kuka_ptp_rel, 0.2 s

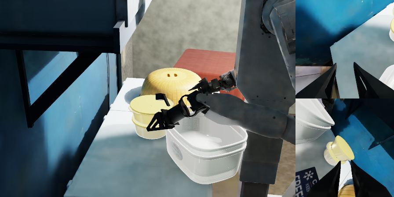R joints 44 -33 6 118 37 24 -6, 324 -163 174, 78 63 -4, 41 -46 78, 27. L joints -24 3 4 -128 -44 40 36, 452 256 205, 80 1 -60, -32 -83 -45, 45. Camera 266 1472 916, 15 -89 -43, -99 -16 0

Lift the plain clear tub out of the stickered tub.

R: PTP_REL {A1 -0.12, A2 -2.08, A3 0.45, A4 -0.79, A5 6.22, A6 3.43, A7 -1.82}
R: GRIP(26.4)
L: PTP_REL {A1 -0.17, A2 -0.30, A3 0.36, A4 -0.55, A5 -0.90, A6 -0.35, A7 2.67}
L: GRIP(40.1)
